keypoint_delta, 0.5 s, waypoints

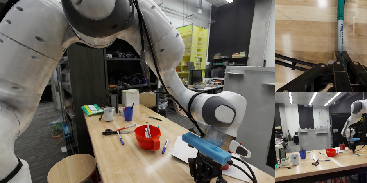R 193 414 364, -38 90 -21, -48 1 88, 8. Camera 432, 0 20 98, 100 1 0

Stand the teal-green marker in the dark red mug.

R525371525577524597575518575
